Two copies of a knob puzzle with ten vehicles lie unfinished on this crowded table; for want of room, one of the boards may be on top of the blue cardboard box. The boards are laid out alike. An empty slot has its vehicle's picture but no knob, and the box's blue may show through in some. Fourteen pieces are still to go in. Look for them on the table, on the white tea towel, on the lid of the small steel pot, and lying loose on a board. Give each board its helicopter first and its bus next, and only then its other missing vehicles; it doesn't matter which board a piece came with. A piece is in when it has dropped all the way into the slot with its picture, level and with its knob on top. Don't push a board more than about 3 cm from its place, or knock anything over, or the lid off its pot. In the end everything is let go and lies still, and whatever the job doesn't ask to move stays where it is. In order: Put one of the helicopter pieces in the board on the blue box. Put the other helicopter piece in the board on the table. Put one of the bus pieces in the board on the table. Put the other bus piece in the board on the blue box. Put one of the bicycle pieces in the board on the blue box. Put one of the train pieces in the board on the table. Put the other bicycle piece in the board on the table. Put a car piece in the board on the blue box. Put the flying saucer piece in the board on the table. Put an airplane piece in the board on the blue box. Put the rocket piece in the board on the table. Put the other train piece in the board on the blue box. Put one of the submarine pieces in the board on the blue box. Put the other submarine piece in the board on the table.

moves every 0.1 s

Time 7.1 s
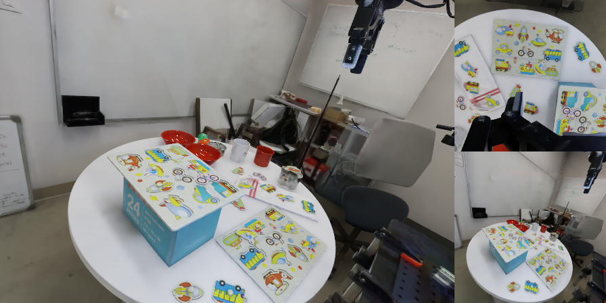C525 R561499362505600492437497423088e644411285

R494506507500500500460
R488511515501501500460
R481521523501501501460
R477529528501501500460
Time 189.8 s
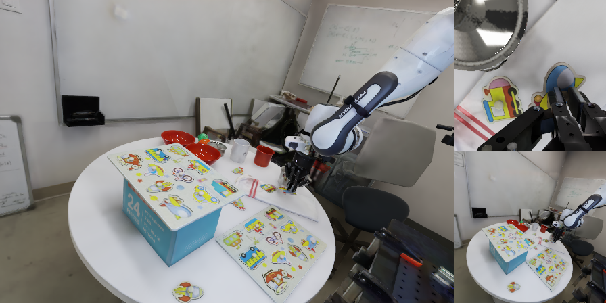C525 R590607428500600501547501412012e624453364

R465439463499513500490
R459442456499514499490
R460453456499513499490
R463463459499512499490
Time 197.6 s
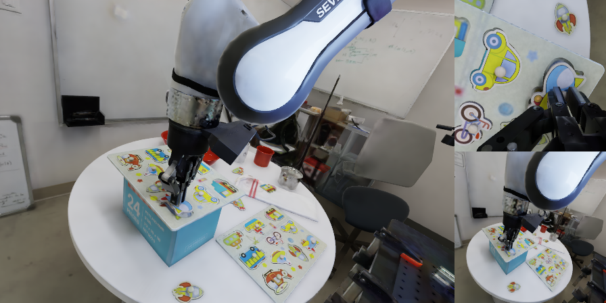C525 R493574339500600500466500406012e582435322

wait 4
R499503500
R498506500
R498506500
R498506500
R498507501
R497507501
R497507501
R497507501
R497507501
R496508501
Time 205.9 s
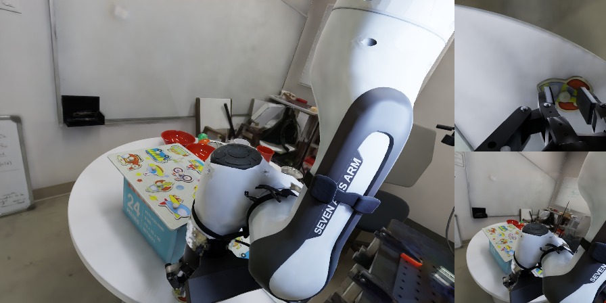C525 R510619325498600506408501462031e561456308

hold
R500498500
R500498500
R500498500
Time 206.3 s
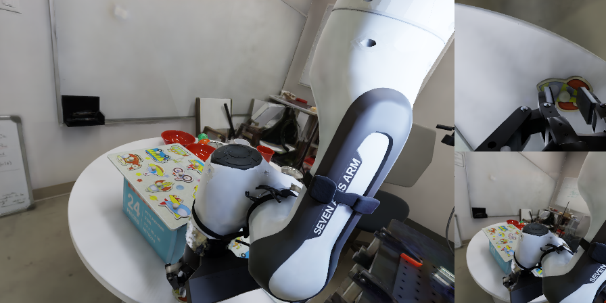C525 R510619325498600506408500461031e561457308

R500498500
R500498500
R500498500
R500498499
R500498499
R500498498
R500498499
R500498499
hold
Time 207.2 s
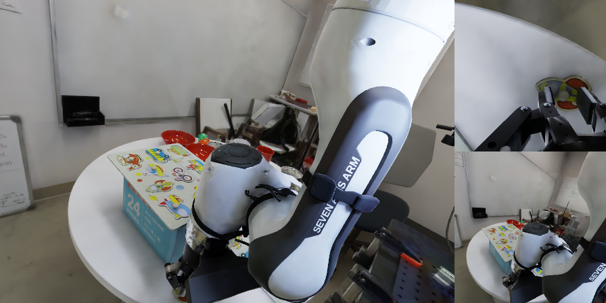C525 R509619325497600506408500461031e561456309

hold
R502500500
R502500500
R502500500
R502500500500500499470
R502500499500500499470
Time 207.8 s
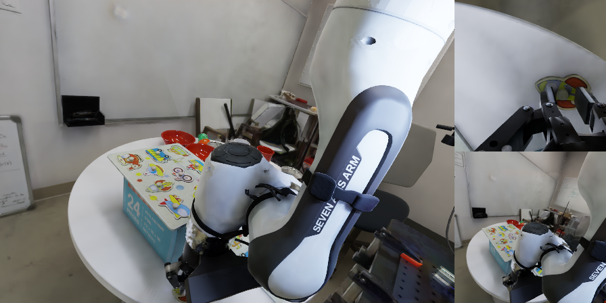C525 R509619325497600506408500461022e561456309

R502500499500500499473
R502500500500500499484
R502500500500500499490
R502500500500500499490
R502500500500500499490
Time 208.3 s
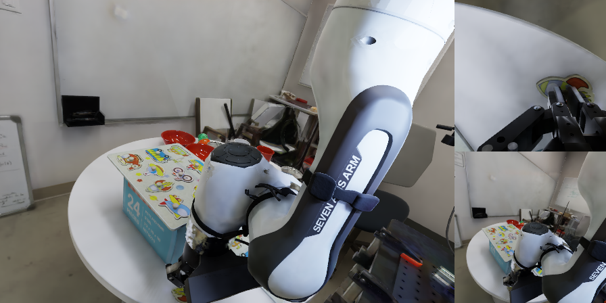C525 R509619325498600506408500461011e561456309

hold
hold
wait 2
R501493499
R501487499
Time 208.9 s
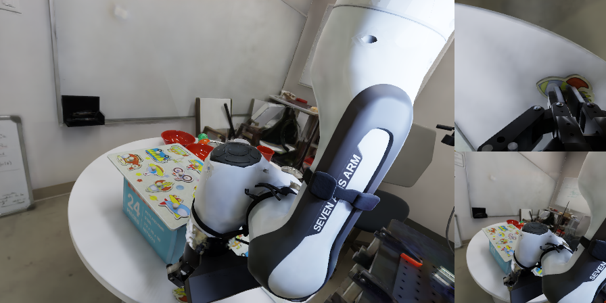C525 R510618325498600506408501461011e562455309

R507475501
R512464504
R524463510500503501490
R534465515500506501490
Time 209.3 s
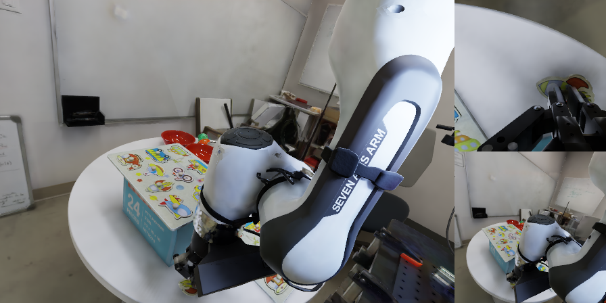C525 R513611326499600506407501462011e565449309

R536472517500507500490
R538477520500510501490
R539481521501513502490
R534484520501513502490
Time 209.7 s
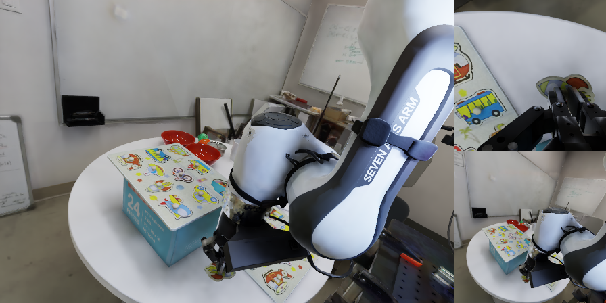C525 R526605331502600505404503471011e571441311

R535486521501515503490
R534487521502518503490
R531488521502518504490
R532488522502519504490
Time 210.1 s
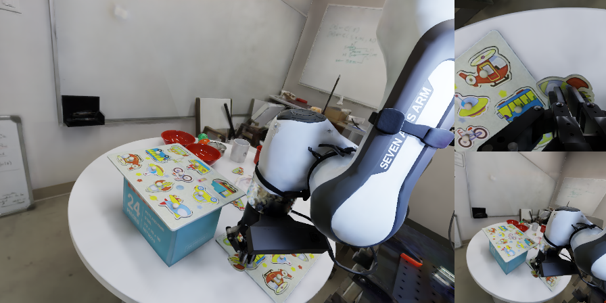C525 R538603336503600504401504486011e576437314

R533488523502521504490
R530489522502519504490
R531490524503520504490
R533490525503521504490
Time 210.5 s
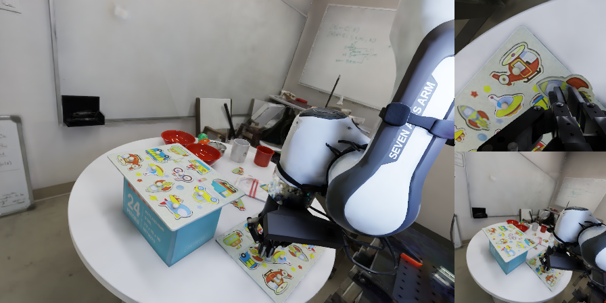C525 R549601342504600504400504504011e580435317

R530491523503519504490
R531492524503520504490
R532493526504521504490
R529493525504520504490
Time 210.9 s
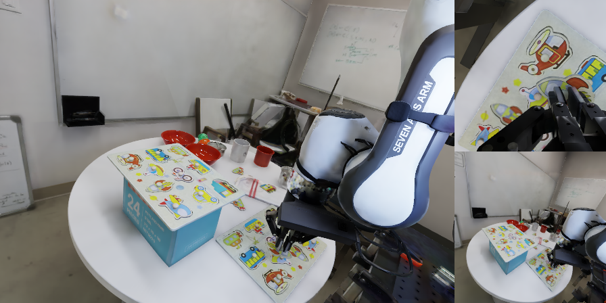C525 R561600347505600503403504523011e583433321

R531496527504519503490
R532497527504518503490
R529498527504517503490
R530503528504515504490
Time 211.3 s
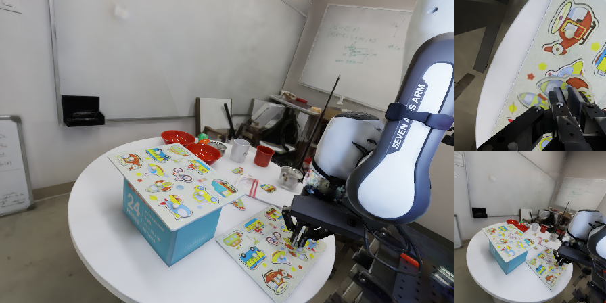C525 R572600353506600503407504538011e587433326

R530508528504513504490
R527511526504511503490
R520519522503507503490
R512524518503503503490
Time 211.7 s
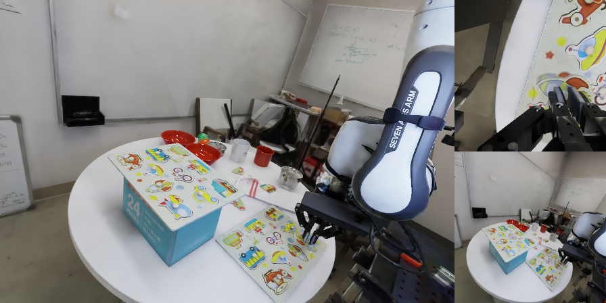C525 R583602358506600503412503548011e590435333

R505526515503500503490
R501526514503499502490
R498524514503499502490
R494522514503499503490
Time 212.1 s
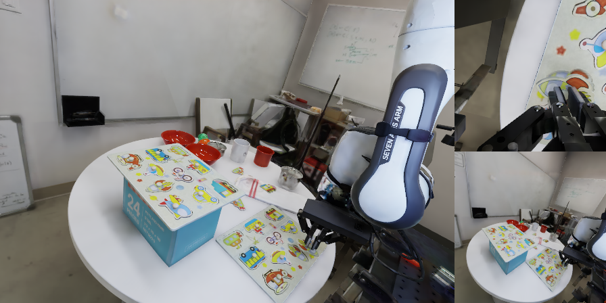C525 R586608359506600503413504549011e588440338

R492519513503499503490
R492518513503499503490
R492517512503499503490
R492517512503499503490
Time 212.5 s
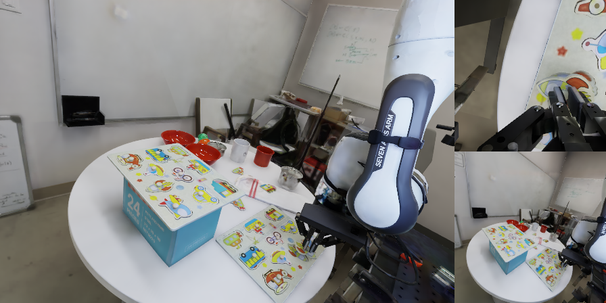C525 R586611360506600503413504549011e587443340

R492515511503499503490
R492512511503499503490
R492510511503499503490
R492508511503499503490
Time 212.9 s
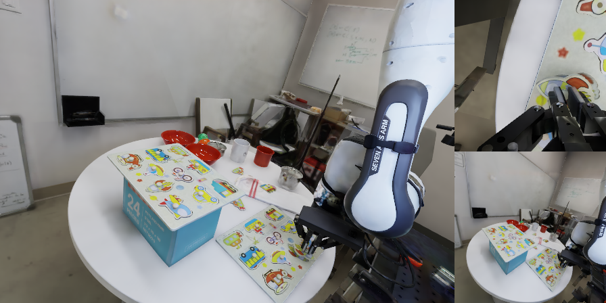C525 R586613360506600504413504549011e586446341

R492506511503499503490
R494506508502499503490
R497505505
R499503502
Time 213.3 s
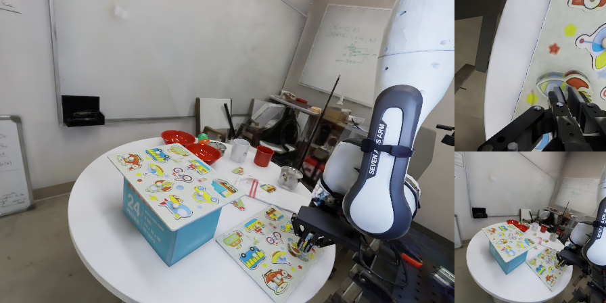C525 R584614363504600506412500547011e586448343

hold
hold
R498498499
R499498499
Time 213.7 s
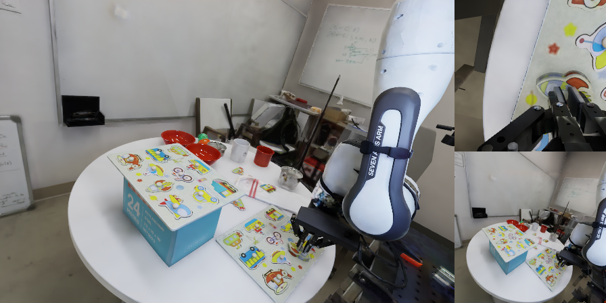C525 R584615363503600506412500547011e586448344

R500498499
R500498500
R500498500
R500498500
R500498500
R500498500
R500498500
R500498500
R500498500
R500498499
R501498499
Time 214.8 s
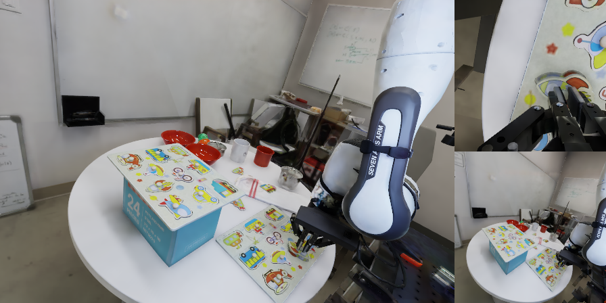C525 R584615363503600506412500548011e586448344

R501499499
R501499498
R502499498
R502499498
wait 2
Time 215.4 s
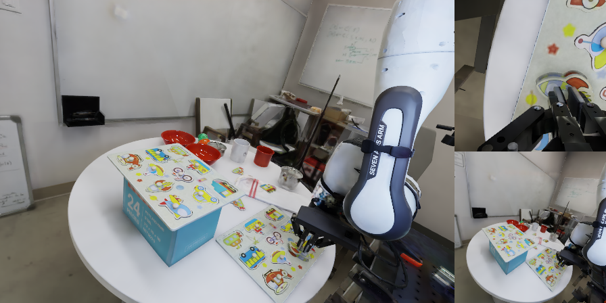C525 R584614362503600506412500548011e586448343

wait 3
R500503500
R500506500500501499490
R500507500
R500508500
R501508501
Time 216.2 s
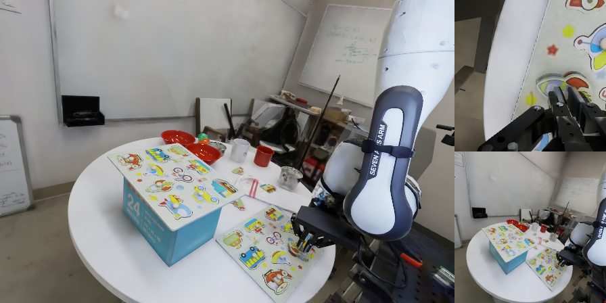C525 R584614362503600506412500548011e586448343

R501508501
R501509501
R501509501
R501509501
R501509502
R500508502
R499506503
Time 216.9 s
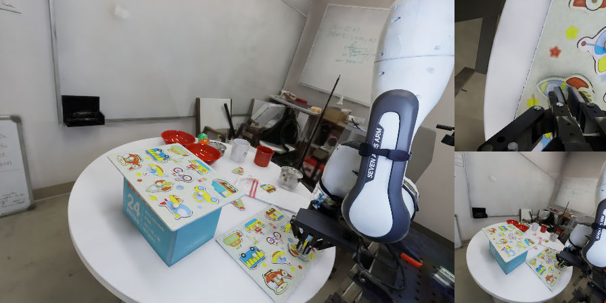C525 R584616362504600505412501548011e585450344

R499504503
R499502502
R500501501
R500501500
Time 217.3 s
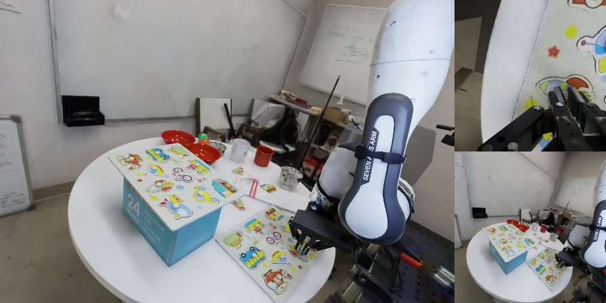C525 R584618363504600505413501548011e584451344

hold
hold
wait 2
R500499500501500501520
R500499500501500501520
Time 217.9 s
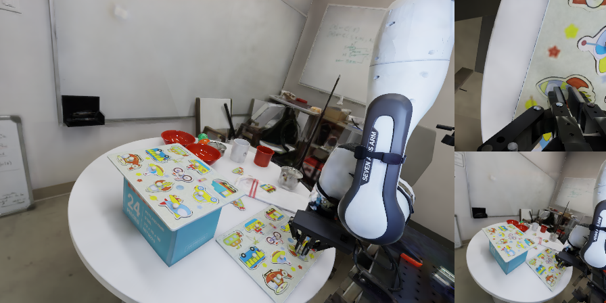C525 R584618363504600505413501549017e584451344

R500499500501500501519
R500499500501500501509
hold
hold
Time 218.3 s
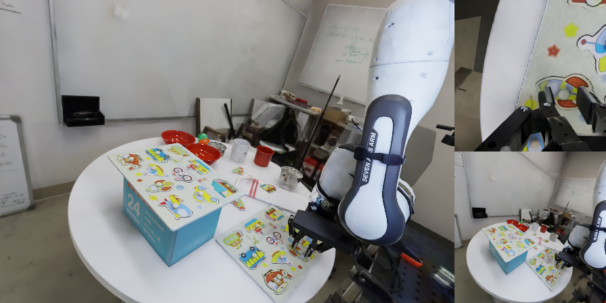C525 R584618363504600506413500549031e584452344

hold
R500499498
R500499498
hold
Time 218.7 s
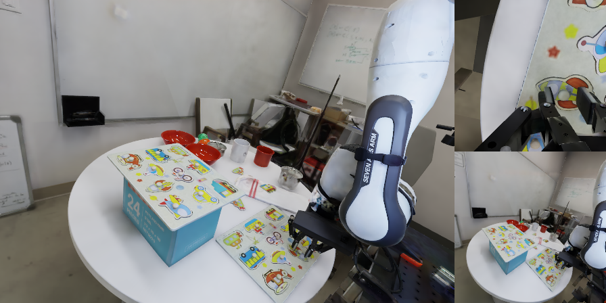C525 R584618363503600506413500549031e584451344

hold
R500493500
R500486500
R498474507499502500500
R497463514499504500500
R496462527498505500500
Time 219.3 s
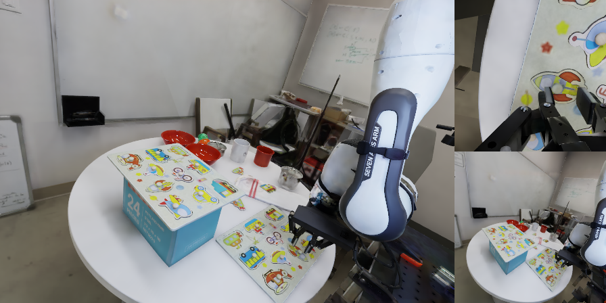C525 R583614365503600507414499550031e586448343

R498465537497506500500
R500471542497506500500
R501479547497505500500
R500485548497504500500
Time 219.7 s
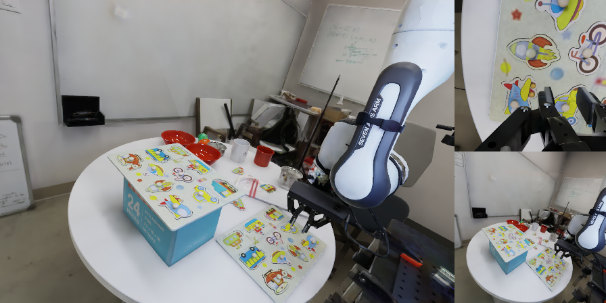C525 R582606377502600507418498557031e593441343

R498489546497503499500
R496492546496503499500
R494494547496503500500
R494495546496503500500
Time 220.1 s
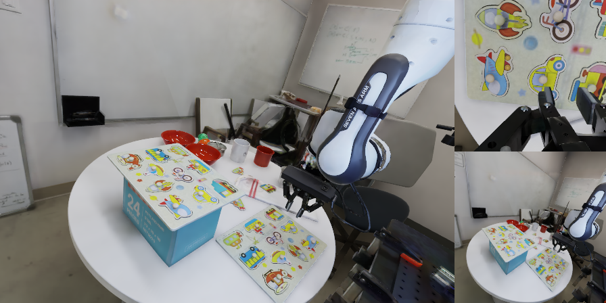C525 R581604390502600506421498561031e598440346

R496496548497503500500
R497499549497503499500
R497502547496503499500
R496504548496504499500
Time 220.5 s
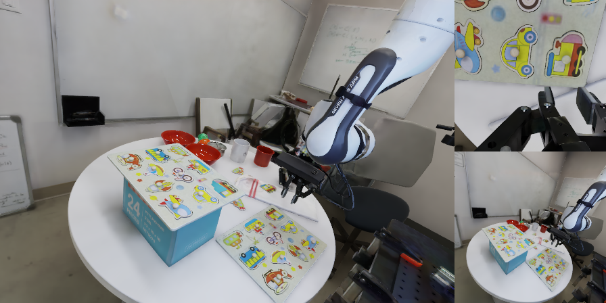C525 R579602403501600505424497565031e601441349

R496506549496504500500
R496506548496504500500
R496507549496504500500
R496507551496504500500
